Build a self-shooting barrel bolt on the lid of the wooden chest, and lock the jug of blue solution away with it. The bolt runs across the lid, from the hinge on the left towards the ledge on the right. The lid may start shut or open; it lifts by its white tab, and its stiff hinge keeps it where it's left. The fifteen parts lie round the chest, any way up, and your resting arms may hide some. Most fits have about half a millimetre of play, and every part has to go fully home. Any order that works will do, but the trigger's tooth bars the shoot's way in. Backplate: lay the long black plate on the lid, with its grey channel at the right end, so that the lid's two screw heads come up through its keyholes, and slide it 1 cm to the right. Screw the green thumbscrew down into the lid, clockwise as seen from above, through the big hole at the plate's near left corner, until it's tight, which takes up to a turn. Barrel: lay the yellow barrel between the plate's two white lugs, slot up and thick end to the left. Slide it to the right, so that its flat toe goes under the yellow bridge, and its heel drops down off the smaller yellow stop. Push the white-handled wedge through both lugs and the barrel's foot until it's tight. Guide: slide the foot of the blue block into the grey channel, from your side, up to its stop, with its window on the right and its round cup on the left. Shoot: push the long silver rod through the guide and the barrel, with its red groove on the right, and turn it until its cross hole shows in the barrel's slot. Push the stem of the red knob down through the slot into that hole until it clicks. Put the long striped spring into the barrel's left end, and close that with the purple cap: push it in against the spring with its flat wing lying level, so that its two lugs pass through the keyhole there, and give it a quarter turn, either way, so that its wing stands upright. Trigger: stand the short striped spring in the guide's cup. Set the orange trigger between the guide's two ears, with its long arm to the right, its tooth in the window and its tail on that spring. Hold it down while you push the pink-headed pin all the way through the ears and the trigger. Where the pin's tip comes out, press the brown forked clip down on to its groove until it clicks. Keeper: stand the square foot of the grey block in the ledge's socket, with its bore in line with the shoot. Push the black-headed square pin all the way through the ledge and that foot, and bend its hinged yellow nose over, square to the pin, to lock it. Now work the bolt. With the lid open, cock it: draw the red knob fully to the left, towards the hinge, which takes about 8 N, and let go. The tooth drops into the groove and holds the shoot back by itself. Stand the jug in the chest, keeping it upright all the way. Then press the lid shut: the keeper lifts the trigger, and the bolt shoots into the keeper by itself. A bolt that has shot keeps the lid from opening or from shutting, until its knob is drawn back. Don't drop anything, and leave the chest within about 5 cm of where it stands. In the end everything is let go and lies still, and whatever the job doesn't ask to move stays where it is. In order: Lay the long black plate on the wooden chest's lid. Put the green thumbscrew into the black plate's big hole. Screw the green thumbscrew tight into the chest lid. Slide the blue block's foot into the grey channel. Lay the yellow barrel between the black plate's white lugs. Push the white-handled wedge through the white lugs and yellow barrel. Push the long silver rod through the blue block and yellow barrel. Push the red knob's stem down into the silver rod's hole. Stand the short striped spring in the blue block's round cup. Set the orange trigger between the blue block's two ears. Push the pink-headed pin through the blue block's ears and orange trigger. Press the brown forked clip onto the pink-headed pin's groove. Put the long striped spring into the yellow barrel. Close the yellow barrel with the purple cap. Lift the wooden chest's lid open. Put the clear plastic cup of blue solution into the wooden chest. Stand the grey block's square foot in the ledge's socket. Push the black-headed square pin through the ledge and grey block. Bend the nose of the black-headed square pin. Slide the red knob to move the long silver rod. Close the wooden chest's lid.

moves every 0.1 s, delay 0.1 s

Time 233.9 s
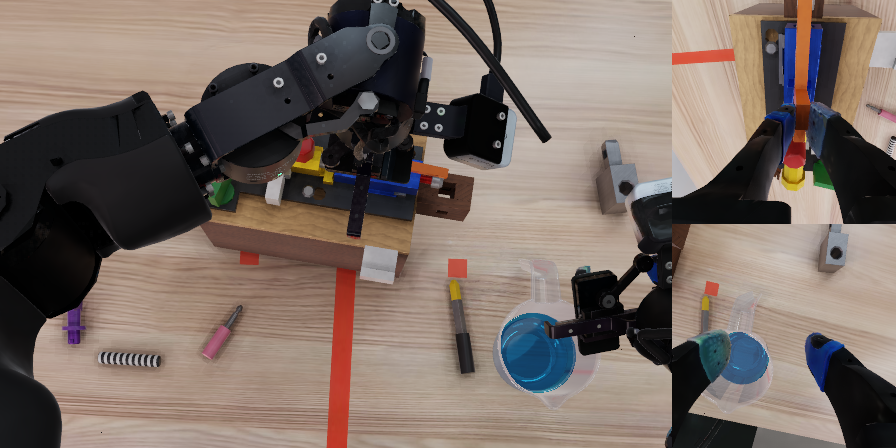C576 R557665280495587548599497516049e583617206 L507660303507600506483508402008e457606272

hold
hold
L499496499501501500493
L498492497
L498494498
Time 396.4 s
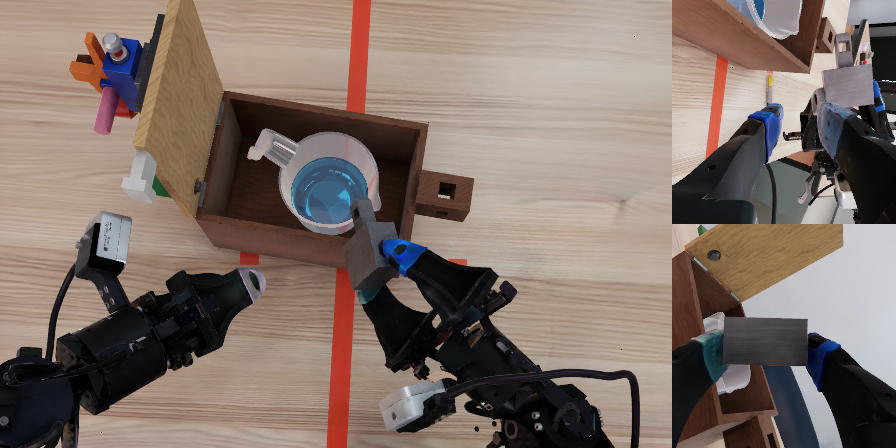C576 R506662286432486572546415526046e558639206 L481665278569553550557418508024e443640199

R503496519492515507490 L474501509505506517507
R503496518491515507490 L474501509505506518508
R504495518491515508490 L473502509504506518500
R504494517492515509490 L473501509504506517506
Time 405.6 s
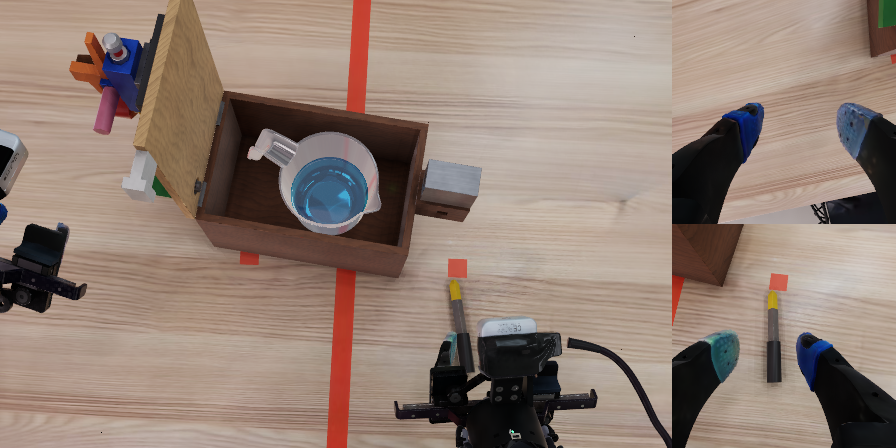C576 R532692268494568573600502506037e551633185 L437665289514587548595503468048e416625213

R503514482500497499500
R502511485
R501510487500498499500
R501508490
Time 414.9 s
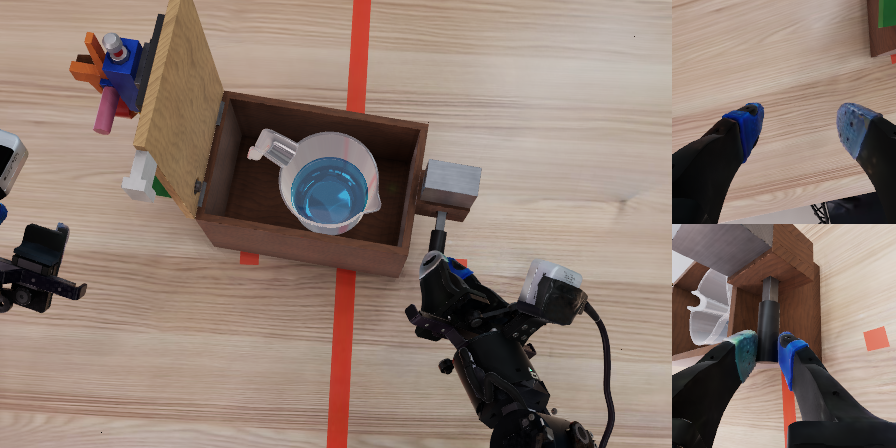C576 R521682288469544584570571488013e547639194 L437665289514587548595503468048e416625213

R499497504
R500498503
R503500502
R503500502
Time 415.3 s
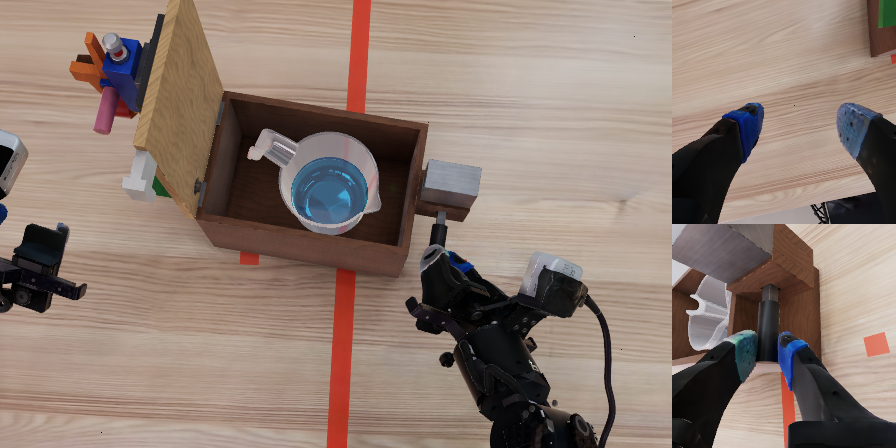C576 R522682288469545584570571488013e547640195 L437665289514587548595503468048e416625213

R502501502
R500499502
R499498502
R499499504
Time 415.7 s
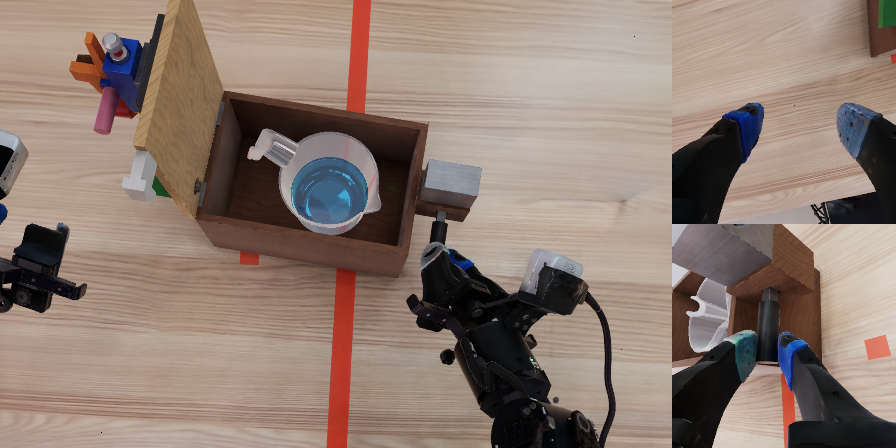C576 R522682289469544584570571488013e547640196 L437665289514587548595503468048e416625213

R499501506
R501500508
R503499507
R503499505
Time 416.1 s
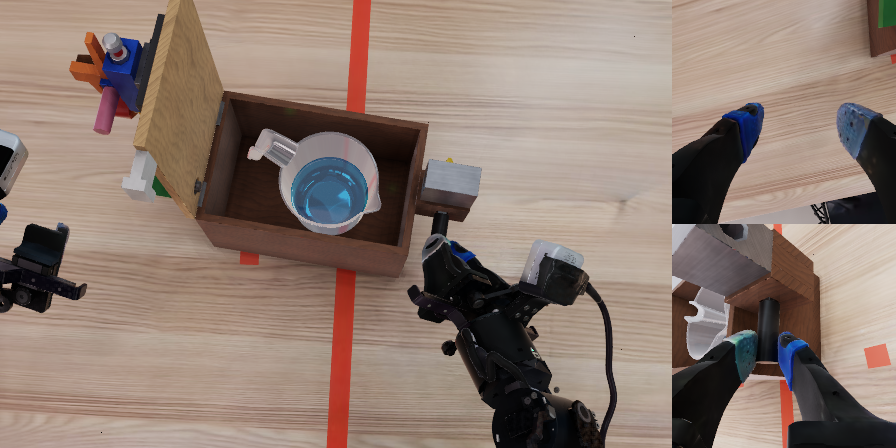C576 R522682291469544584570571489013e547641197 L437665289514587548595503468048e416625213

R501499503
R501499503
R500500500
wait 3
R500501499
hold
R501501499499500500514
R501501499499500500508
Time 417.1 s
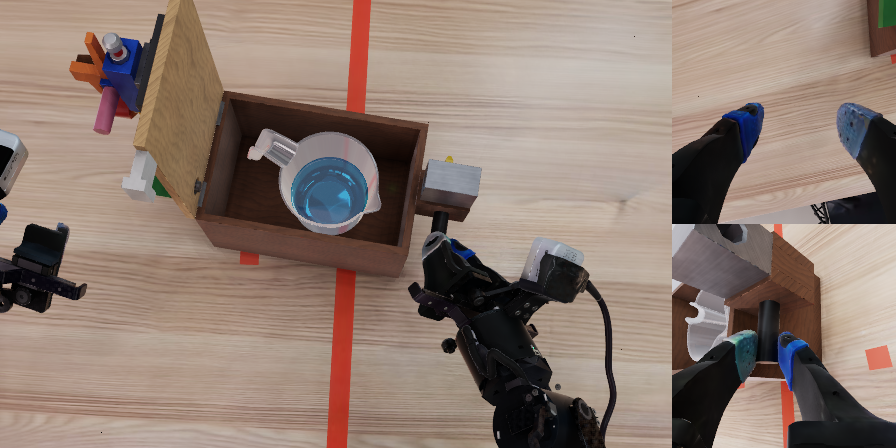C576 R522682291469544584570571489015e547641197 L437665289514587548595503468048e416625213

R500500499500500500505
hold
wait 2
R504495490
R508489480
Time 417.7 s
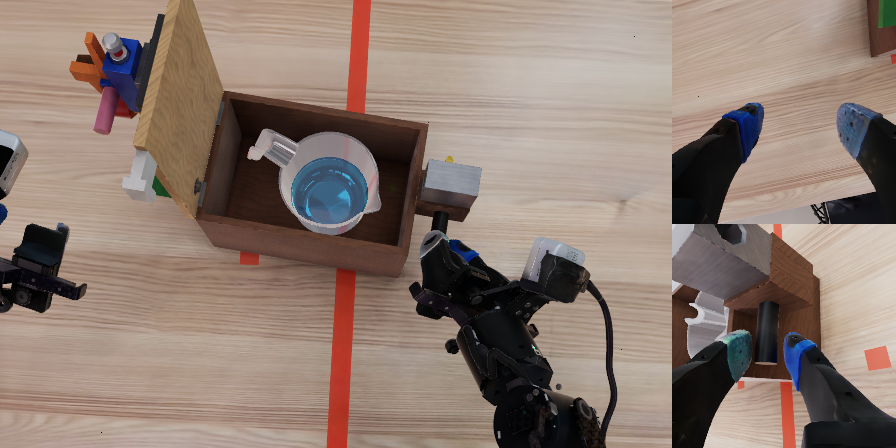C576 R523681291469543585570571489021e548640196 L437665289514587548595503468048e416625213

R507489480499496498500
R503491484499492496500
R499490495500488493500
R495490500500484491500
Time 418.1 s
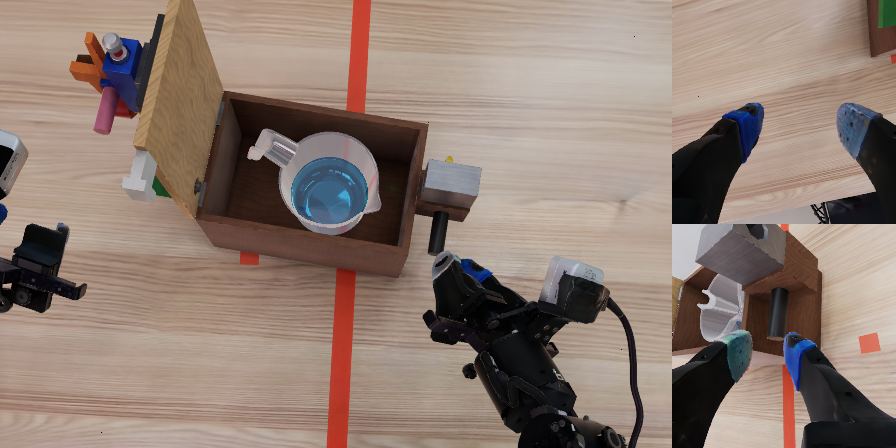C576 R524677285463546581573568494021e552637193 L437665289514587548595503468048e416625213

R494490503500482490500
R495489504501482490500
R495491503501483490500
R493492502501482489500
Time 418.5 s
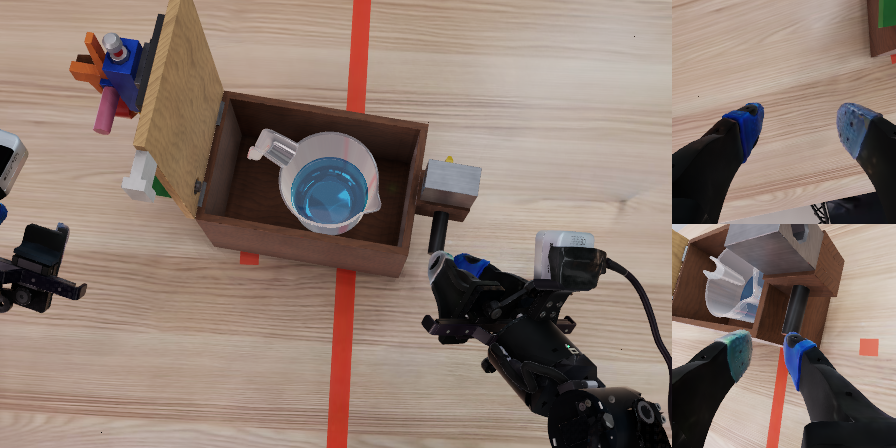C576 R522674285452553570580558511021e559636198 L437665289514587548595503468048e416625213

R492492501502482489509
R492491502502483490509
R492492502501483489513
R491491503502483489509
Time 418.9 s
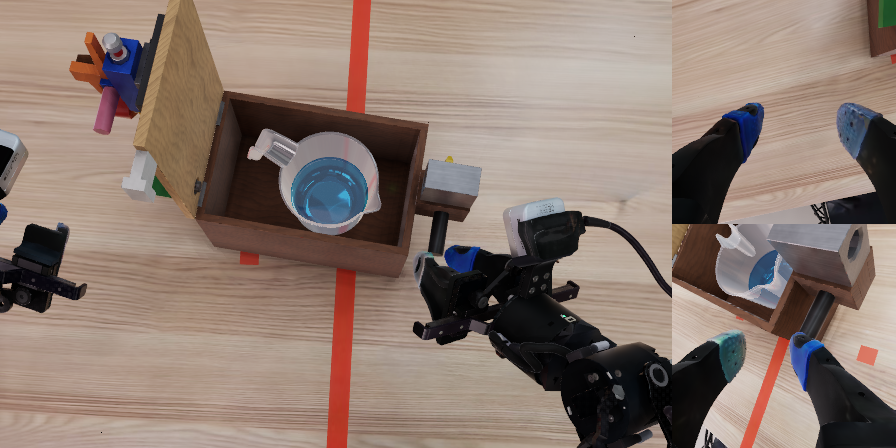C576 R518672285444561556583547531033e564635205 L437665289514587548595503468048e416625213

R490490505503483489512
R489489506503484489508
R489487508503484489511
R488486509502483489508
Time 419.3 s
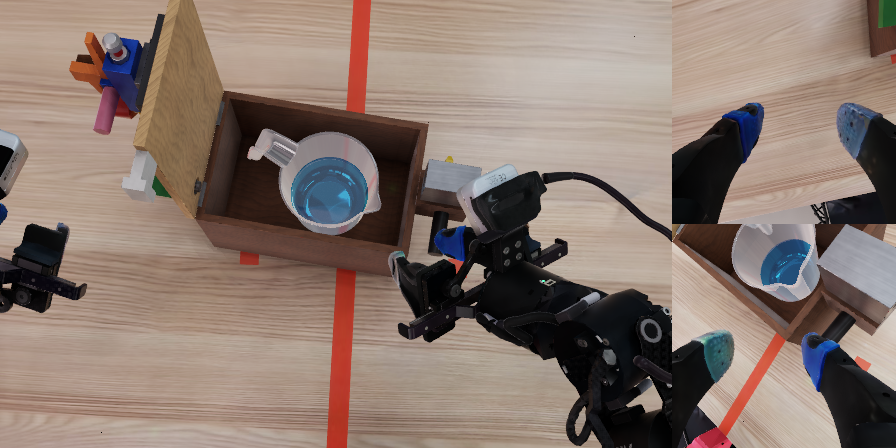C576 R514669286442569544579534550048e566635215 L437665289514587548595503468048e416625213

R488486510502484489512
R488486510502484489509
R488489510501484489512
R489490511500485490508
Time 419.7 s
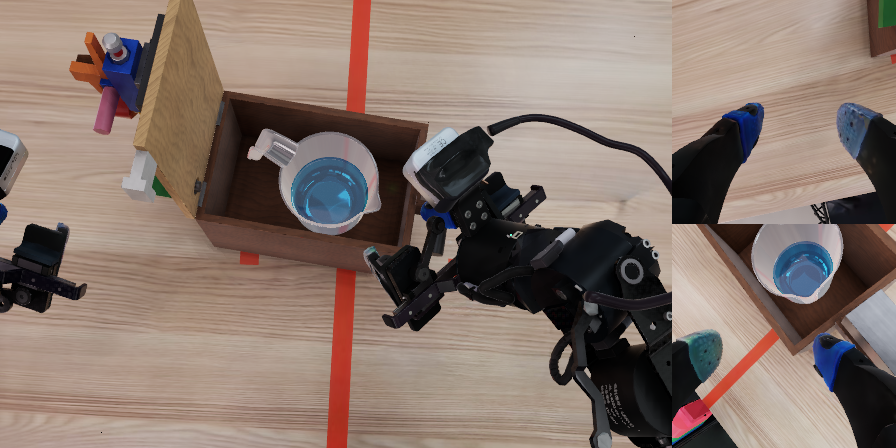C576 R510665289446579530570522568063e565634227 L437665289514587548595503468048e416625213

R491492511499485489511
R493493512500485488508
R497495513500485488512e497481535
R500496514500486488508e499477534
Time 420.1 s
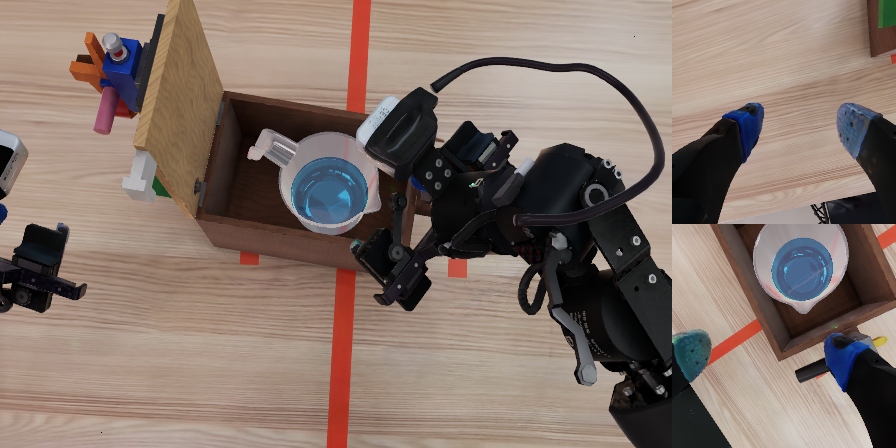C576 R508664292455588517557514581078e562631240 L437665289514587548595503468048e416625213

R509499515501486486511
R513500516501487485508
R515504512500487486509
R518507511501487486505e502479518
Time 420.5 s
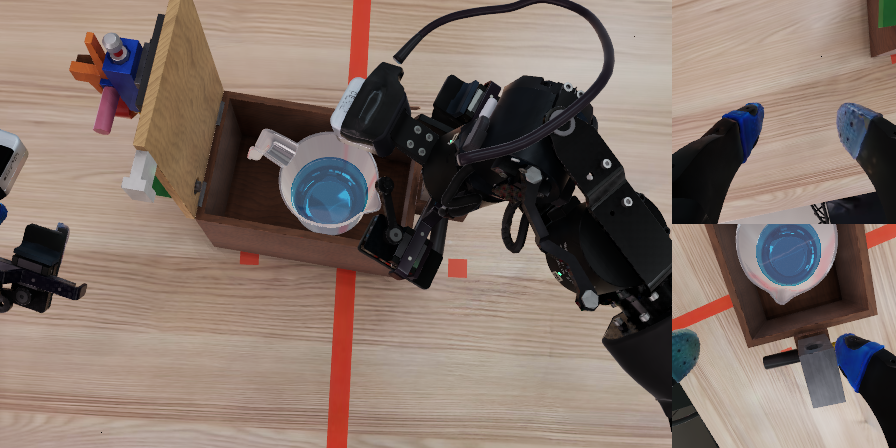C576 R513665297471595509542504591091e562624249 L437665289514587548595503468048e416625213

R526513505500489485500e508478513
R535515503499489485500
R527510502499494490500
R523512497498496491500
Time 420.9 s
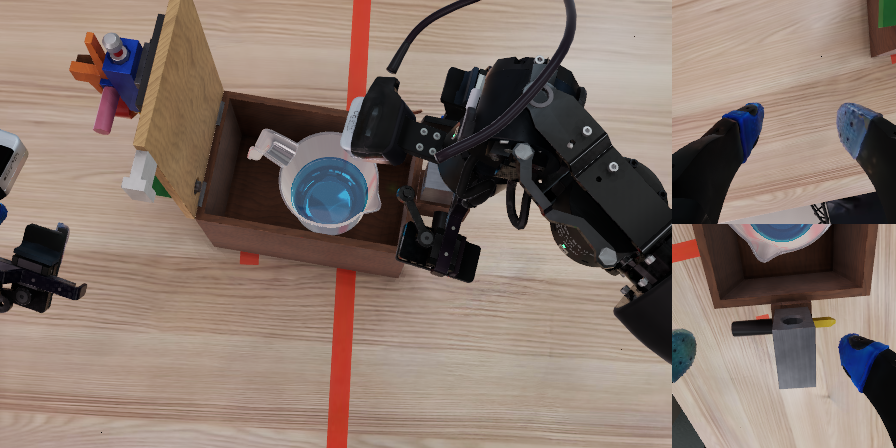C576 R522670297486599504529500596093e564618253 L437665289514587548595503468048e416625213

R524514494498493491500e509488502
R526516493497494491500e510487502
R520508498499497494500
R505506500500498496500
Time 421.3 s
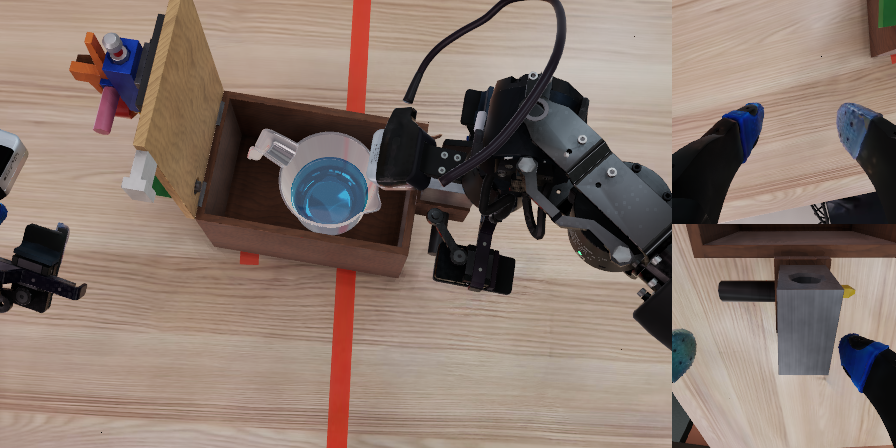C576 R530675295496600500521501598093e565616253 L437665289514587548595503468048e416625213

R495507500499497496500
R489506500499497498500
R486503501
R489501502
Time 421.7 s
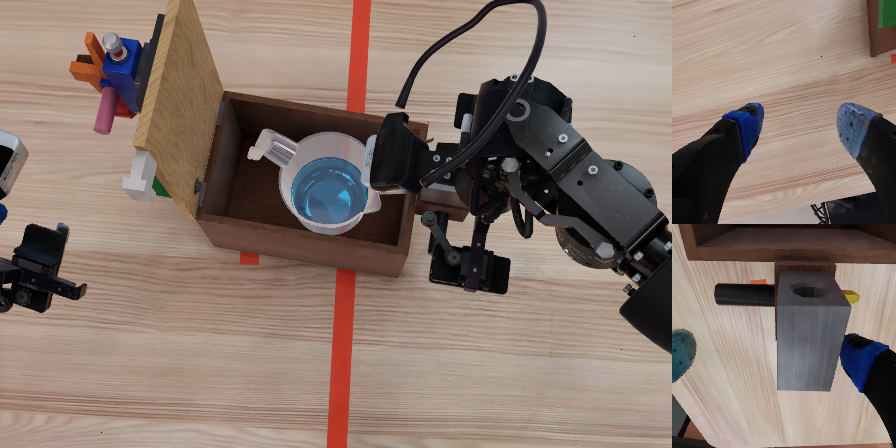C576 R527677295499600499519501598093e563616254 L437665289514587548595503468048e416625213

R491501502
R492500502
R492500502
R491501502
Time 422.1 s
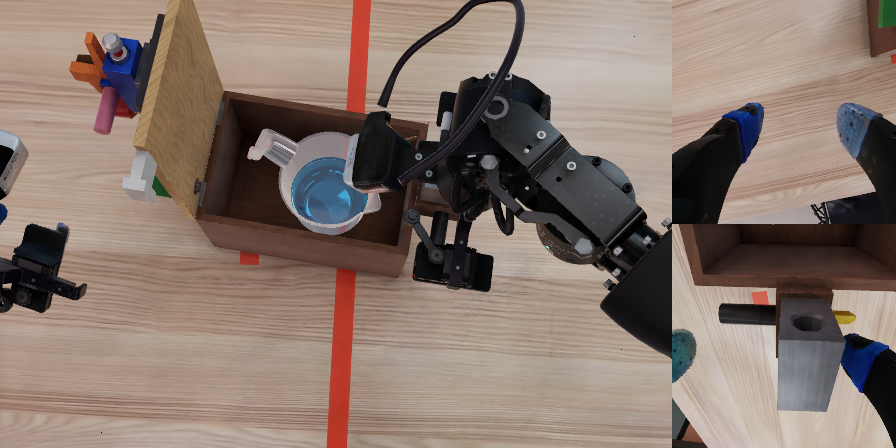C576 R524678296499600499518501598093e561617255 L437665289514587548595503468048e416625213

R494501501
R497500501
hold
hold
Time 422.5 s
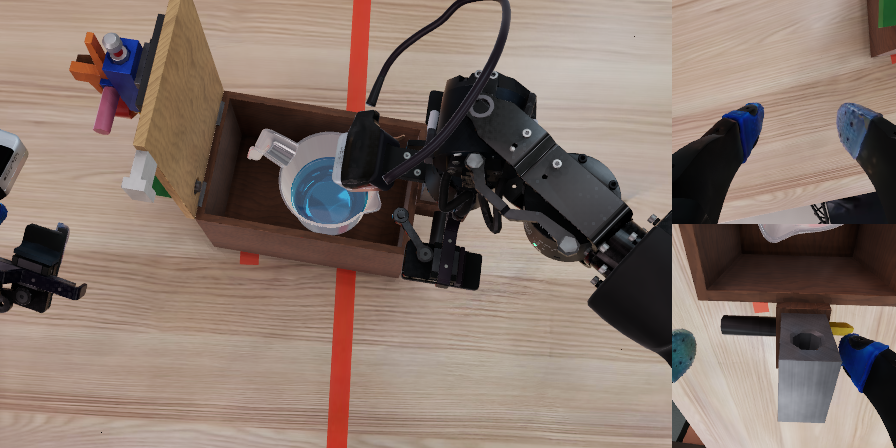C576 R523678296499600499518501598093e560617256 L437665289514587548595503468048e416625213

hold
R500502500
R501504499
R501506499
R501507499500501499500
R501506499
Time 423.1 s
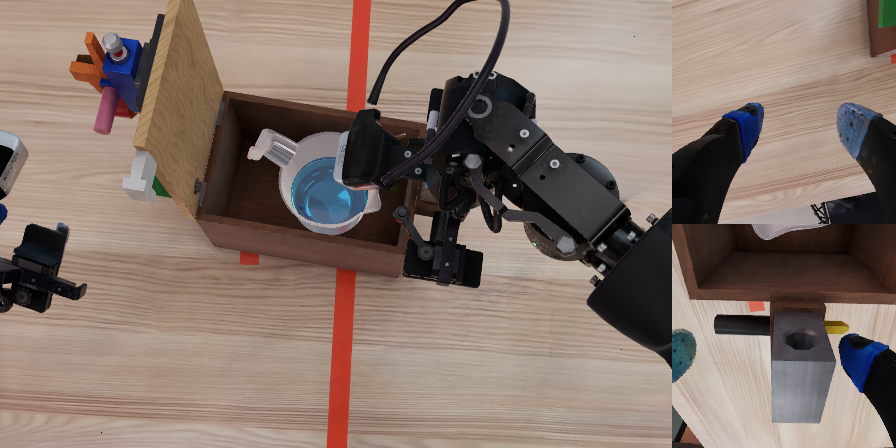C576 R524679297501600501519499598093e559617256 L437665289514587548595503468048e416625213

R499505499
R499504500499500501493
R499504501499499501493
R498506500
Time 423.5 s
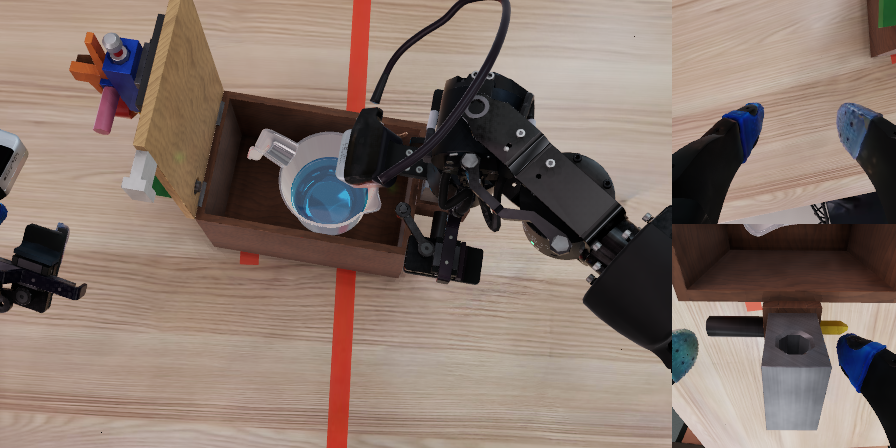C576 R524680298500600500519500598087e559618256 L437665289514587548595503468048e416625213

R498507498
R498509497
R500500500500500500500
hold
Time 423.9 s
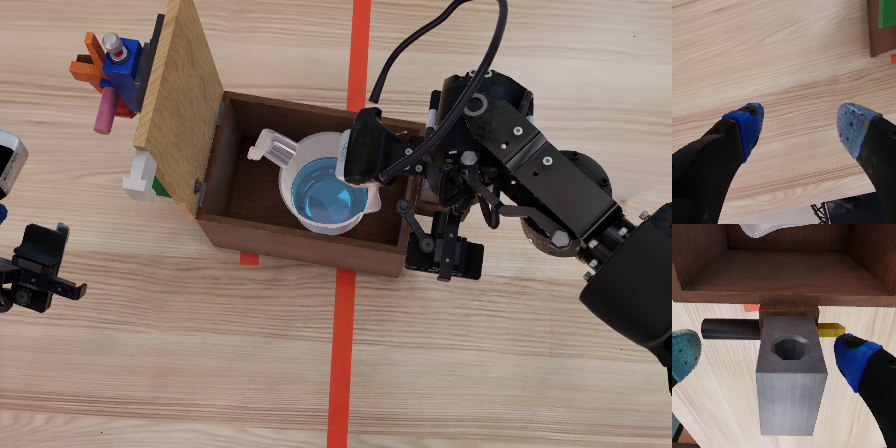C576 R524680298501600500518499598087e558618256 L437665289514587548595503468048e416625213

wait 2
R501496498
R502490497500500501500
R508492496
R516497497500500501500
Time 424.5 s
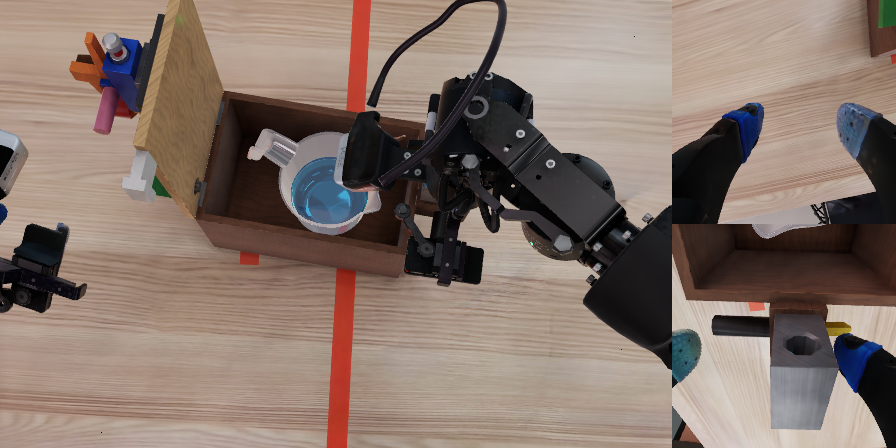C576 R524679296500600500517500598086e560617256 L437665289514587548595503468048e416625213

R517504498
R514509498499501500500
R507515497
R504519497
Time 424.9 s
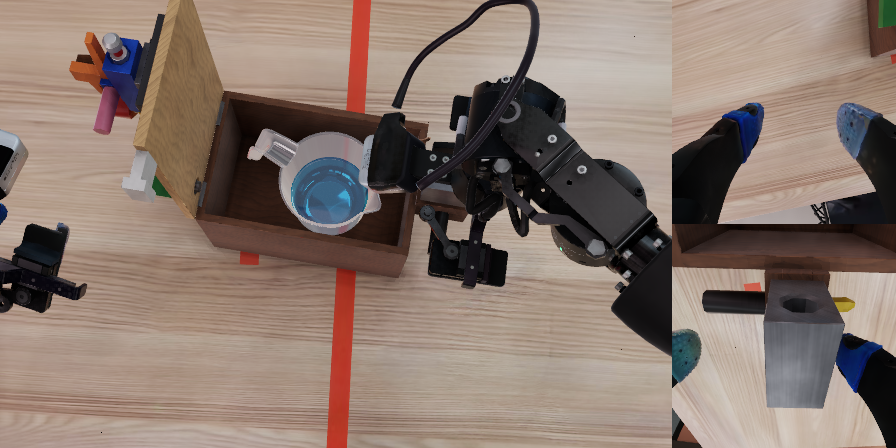C576 R529680297500600501519499598086e562617254 L437665289514587548595503468048e416625213

R497512498
R491504499
R487500501
R489500501
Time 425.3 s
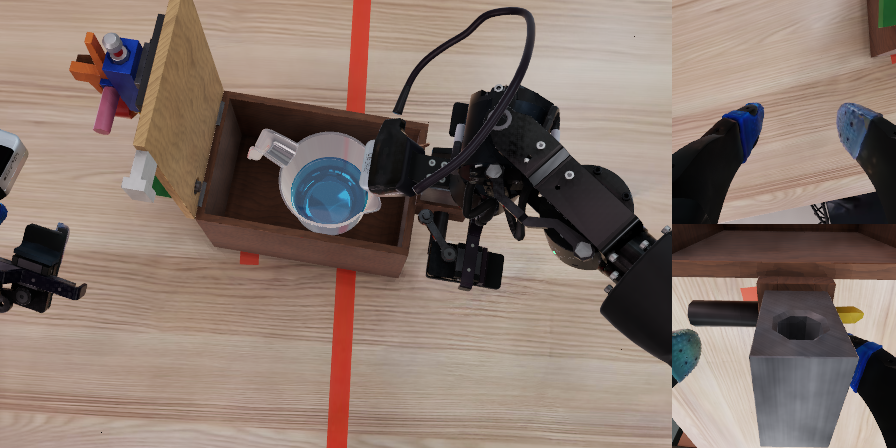C576 R528684296500600500519500598086e561619255 L437665289514587548595503468048e416625213

R490500500
R488500500
R488500500
R486500500500498502500
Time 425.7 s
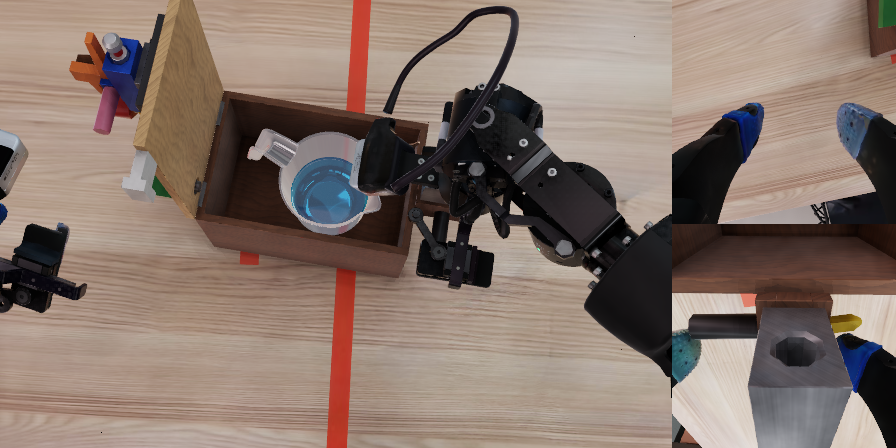C576 R527684297503600500520500598086e559619255 L437665289514587548595503468048e416625213

R485500500500498502500
R485499499500498503500
R485499499500498503500
R484499500500499503500
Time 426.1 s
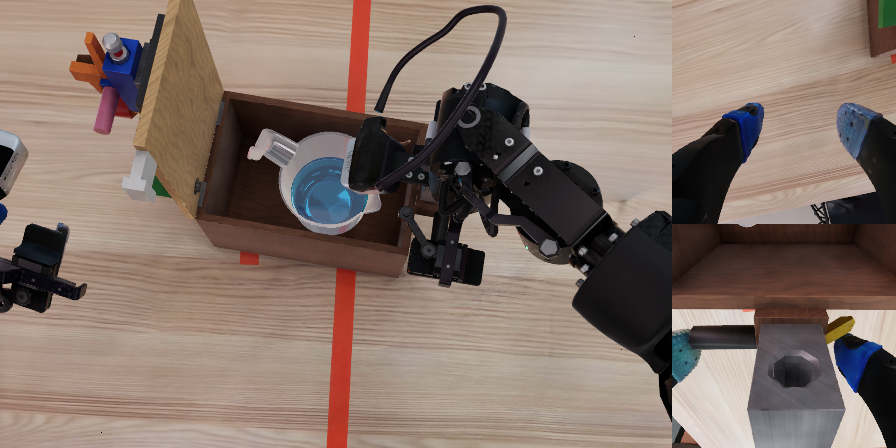C576 R525684297503600501520499598086e557619256 L437665289514587548595503468048e416625213

R484498500499498503500
R487498499499498503500
R491499499499498503500
R495499499
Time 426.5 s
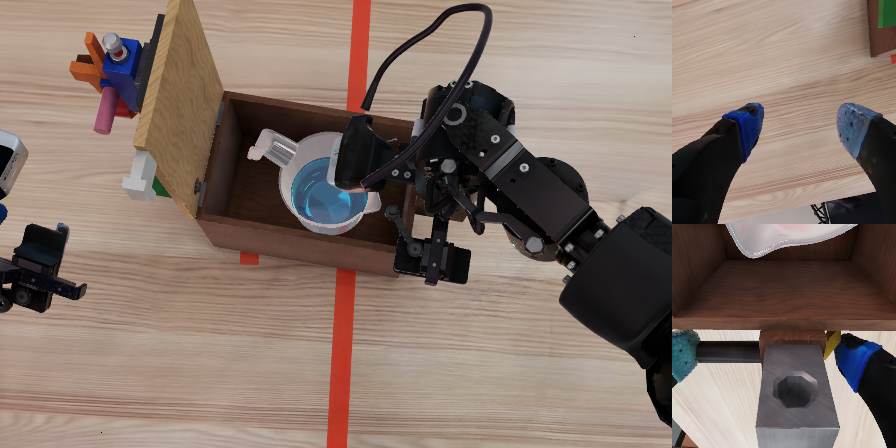C576 R522684298501600500519500598086e556619257 L437665289514587548595503468048e416625213

R497499499
R497499500
hold
hold
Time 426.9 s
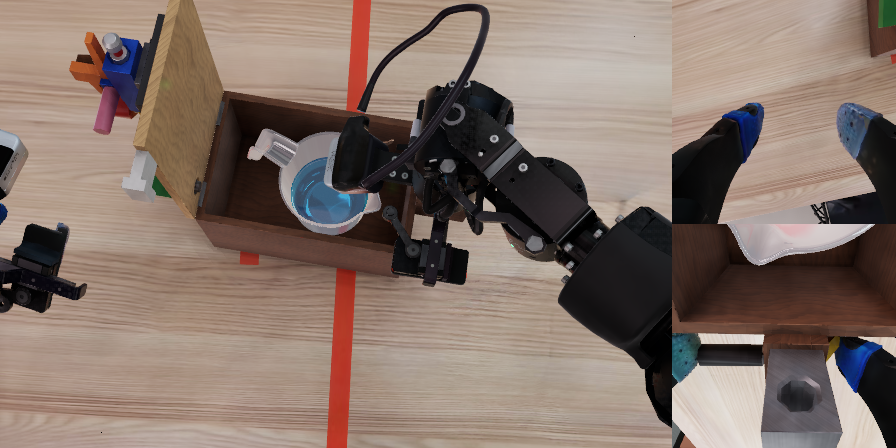C576 R521684297500600500518500598086e555619257 L437665289514587548595503468048e416625213

hold
hold
R500500500500500500460
R500500500500500500460
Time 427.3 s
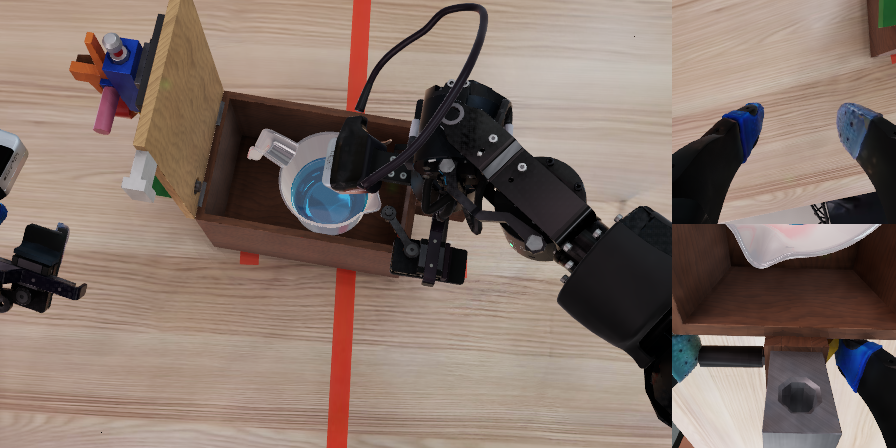C576 R521684297500600499518501598080e555619257 L437665289514587548595503468048e416625213

R500500500501501500460
R500500500501501500460
R500500500500501500460
R501501502
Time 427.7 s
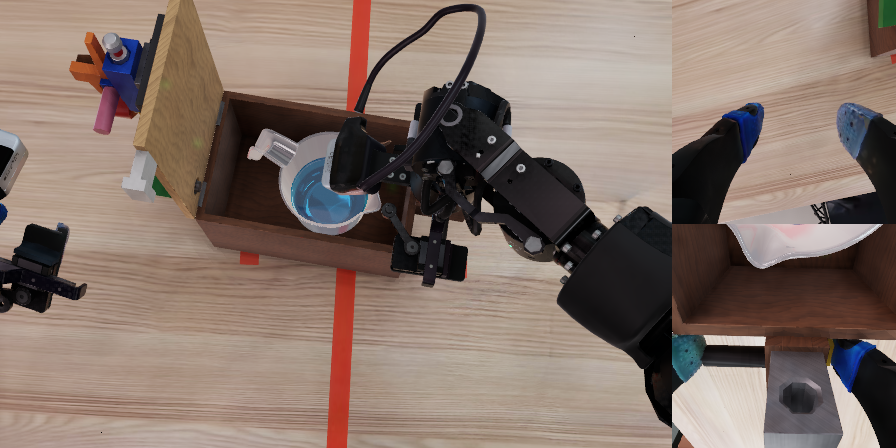C576 R521684297501600500518500598080e555619257 L437665289514587548595503468048e416625213

R501500505
R501500506
R500500507
R501500509
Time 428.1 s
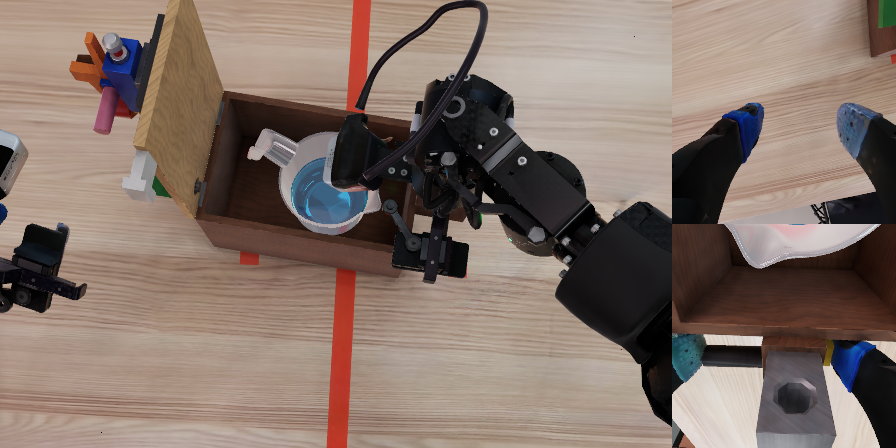C576 R521684298500600497518503598080e555619257 L437665289514587548595503468048e416625213

R501500509
R500499508503501500490
R500499508504501500490
R500499508504501500490
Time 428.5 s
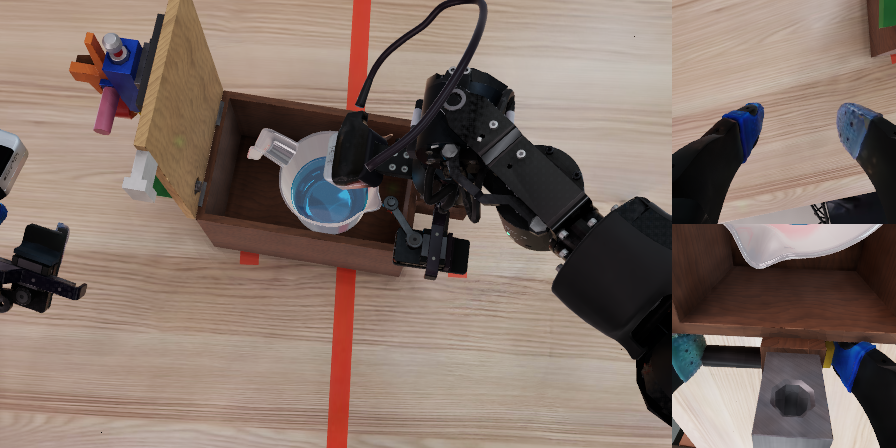C576 R521684298500600496517504599080e554619258 L437665289514587548595503468048e416625213

R500499508504501500490
R500499508503501500490
R501499508503501500490
R500499507503501500490
R500499507503501500490
R500499507503501500490
R500499503503501500514
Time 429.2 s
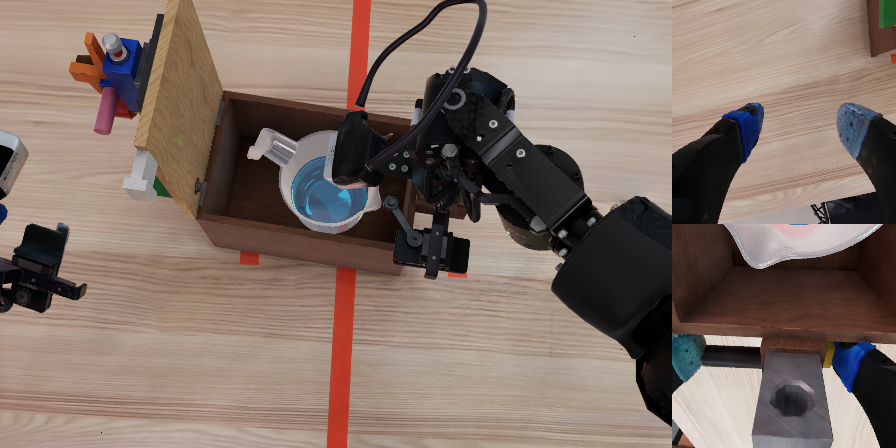C576 R521684298500600496517504599080e554619258 L437665289514587548595503468048e416625213

R499500499503501500506
R500500499503501500513
R499500498500501500507
R500500499500501500505
